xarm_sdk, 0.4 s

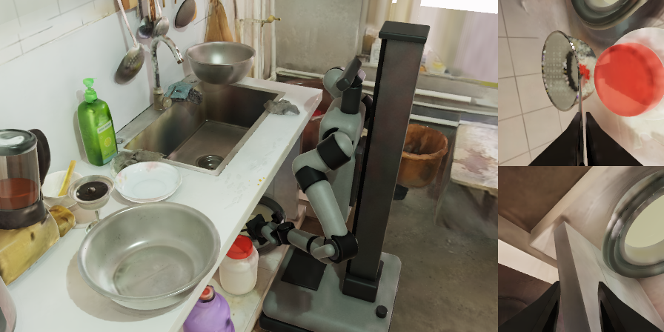R 170 -368 278, 33 -3 -94, 66 72 21, 32. L 298 84 335, 71 -40 -59, -57 16 -80, 4. Camera -237 1417 1618, 31 -77 -56, -93 -37 0
right.set_servo_cartesian([170.4, -367.8, 278.2, 167.3, 15.1, 134.2])
right.set_gripper_position(301)
left.set_servo_cartesian([298.2, 83.6, 335.1, -126.1, -6.4, -114.7])
left.set_gripper_position(40)

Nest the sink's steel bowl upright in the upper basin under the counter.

right.set_servo_cartesian([165.9, -374.0, 280.5, 167.8, 15.0, 135.1])
right.set_gripper_position(304)
left.set_servo_cartesian([298.3, 83.6, 335.2, -126.1, -6.3, -114.6])
left.set_gripper_position(0)
